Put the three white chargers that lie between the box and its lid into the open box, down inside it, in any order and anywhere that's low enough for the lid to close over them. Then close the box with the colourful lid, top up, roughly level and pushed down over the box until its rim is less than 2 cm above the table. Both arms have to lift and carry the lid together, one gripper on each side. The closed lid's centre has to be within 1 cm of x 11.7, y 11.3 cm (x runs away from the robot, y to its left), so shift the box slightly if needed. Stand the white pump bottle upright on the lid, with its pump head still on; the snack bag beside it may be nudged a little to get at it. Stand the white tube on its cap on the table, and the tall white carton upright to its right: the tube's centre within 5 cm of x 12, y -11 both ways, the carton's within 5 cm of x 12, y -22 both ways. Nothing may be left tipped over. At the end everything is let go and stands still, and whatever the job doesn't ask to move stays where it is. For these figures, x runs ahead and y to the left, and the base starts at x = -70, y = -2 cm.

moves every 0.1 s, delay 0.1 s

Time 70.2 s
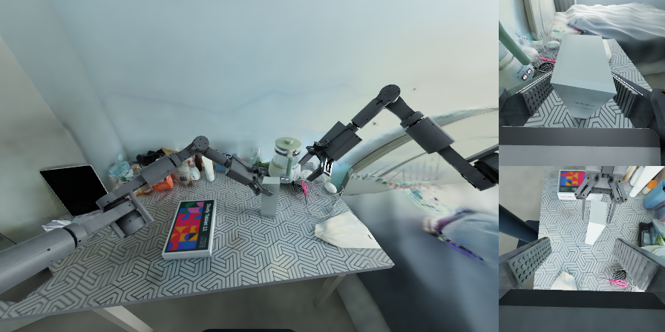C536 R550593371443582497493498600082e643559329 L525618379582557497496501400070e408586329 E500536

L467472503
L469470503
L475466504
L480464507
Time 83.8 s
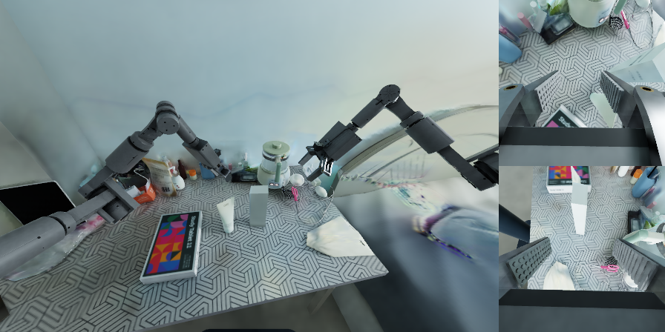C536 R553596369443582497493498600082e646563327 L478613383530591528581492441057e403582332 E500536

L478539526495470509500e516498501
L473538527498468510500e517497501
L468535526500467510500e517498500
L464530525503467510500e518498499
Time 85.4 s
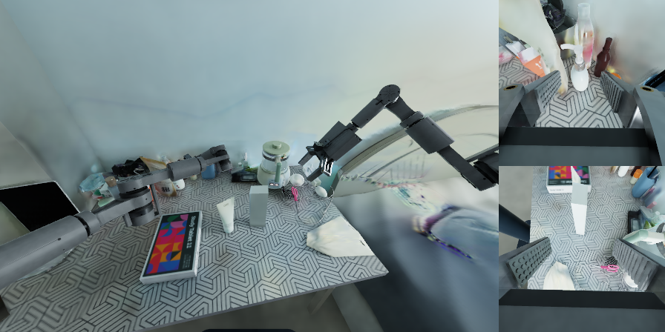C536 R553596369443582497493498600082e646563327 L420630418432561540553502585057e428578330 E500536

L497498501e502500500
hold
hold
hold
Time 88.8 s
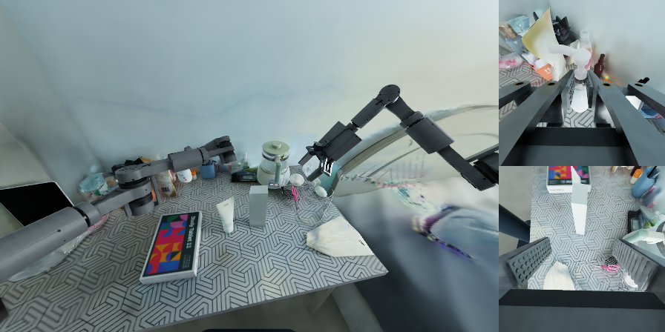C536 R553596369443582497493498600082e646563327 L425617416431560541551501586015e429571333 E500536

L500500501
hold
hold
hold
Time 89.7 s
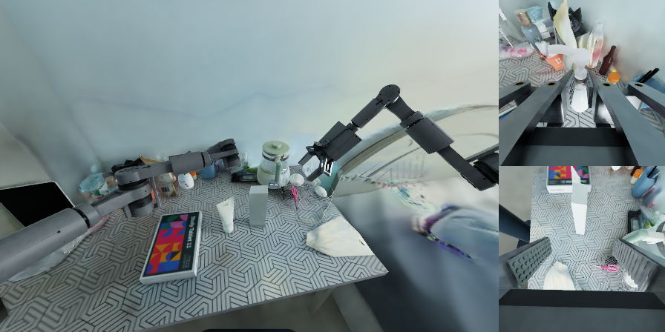C536 R553596369443582497493498600082e646563327 L430621402429562535544500590015e429574332 E500536

L520512423499493500490e502520491
L513504427500494502490e502519491
L506498439500496503490e502516492
L502494454501498503490e501513494
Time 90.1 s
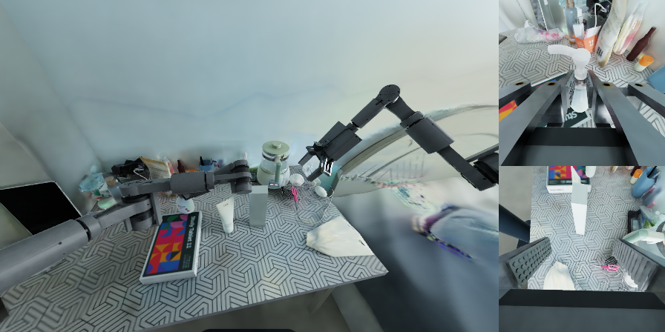C536 R553596369443582497493498600082e646563327 L437625370425561526533501594015e430581329 E500536

L502496474e501508496
L500500491e500503498
hold
hold
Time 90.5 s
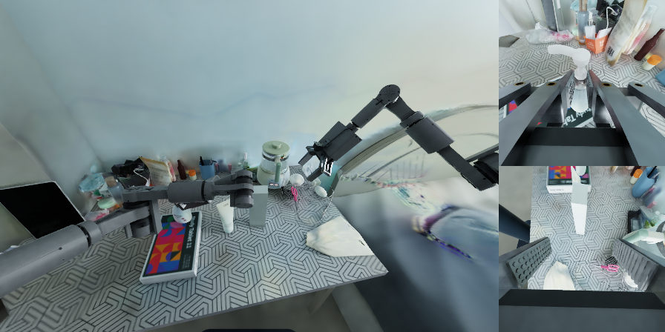C536 R553596369443582497493498600082e646563327 L437623360424559526533501594015e430585327 E500536

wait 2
L500506500
L500512500
L500514500
L500509500
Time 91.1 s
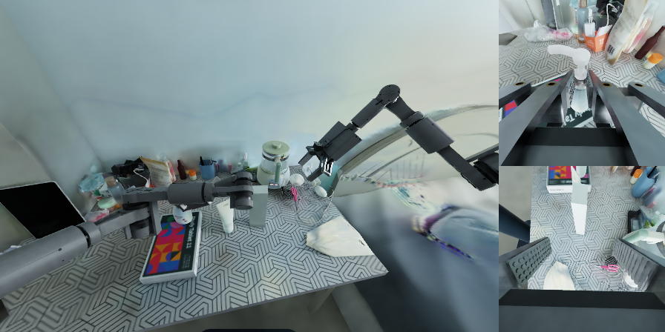C536 R553596369443582497493498600082e646563327 L437626360424560526533500594015e430585326 E500536

L500505499
L500506500
L500504500500499500528
L500501500500499500528
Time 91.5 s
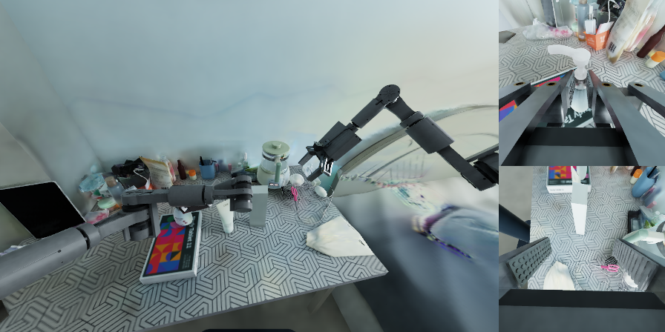C536 R553596369443582497493498600082e646563327 L437629360424560526532501595016e429586326 E500536

L500501500500500500524
L500501500500500500507
hold
hold
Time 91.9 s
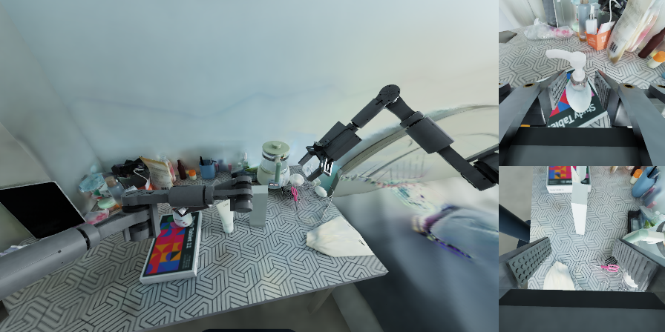C536 R553596369443582497493498600082e646563327 L437629360424559525532501595041e431586326 E500536

hold
L515489495
L529477490
L532471490
L531469491
L518481496
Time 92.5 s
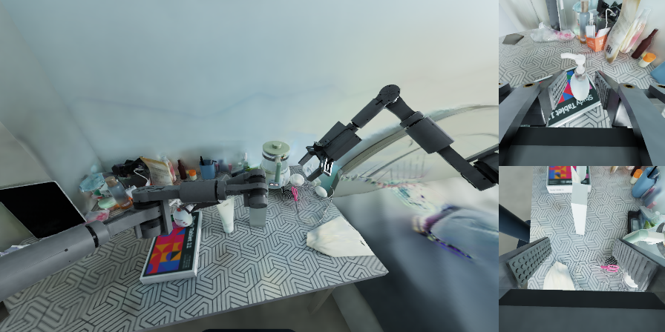C536 R553596369443582497493498600082e646563327 L447619357423559525531500595041e439582325 E500536

L505495499e504492502
hold
hold
hold
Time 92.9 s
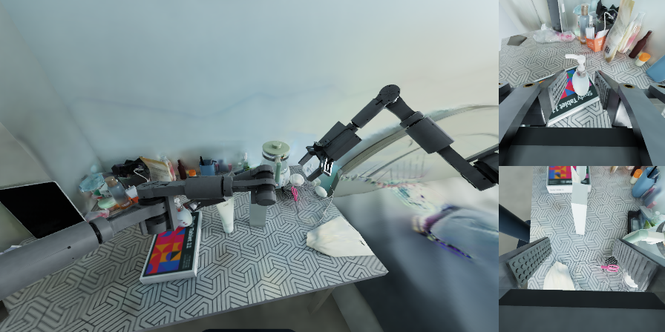C536 R553596369443582497493498600082e646563327 L450616355423559525532501595041e443578325 E500536

hold
hold
hold
hold
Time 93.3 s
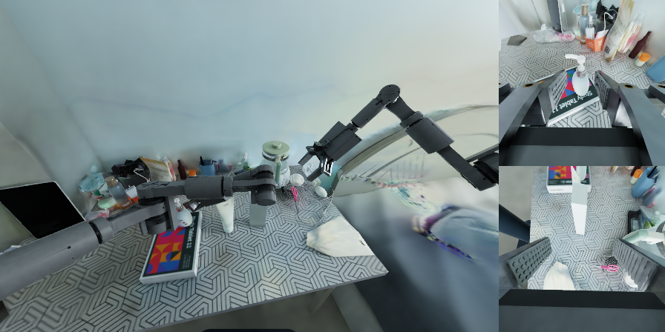C536 R553596369443582497493498600082e646563327 L450616355423559525532501595041e443578325 E500536

hold
hold
hold
hold
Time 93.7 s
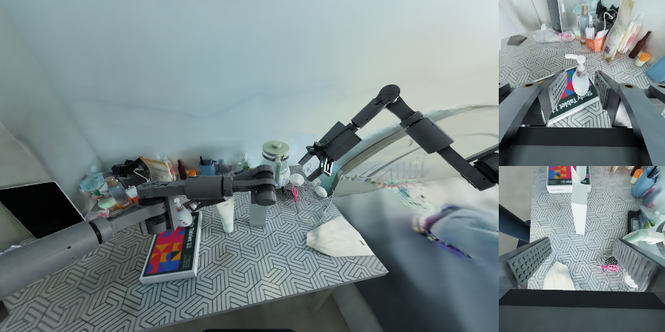C536 R553596369443582497493498600082e646563327 L450616355423559525532501595041e443578325 E500536

hold
hold
hold
hold
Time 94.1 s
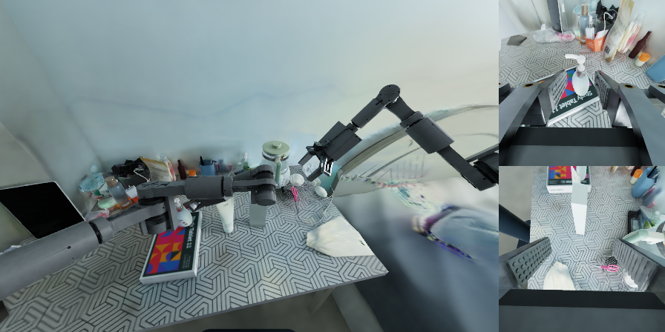C536 R553596369443582497493498600082e646563327 L450616355423559525532501595041e443578325 E500536

done
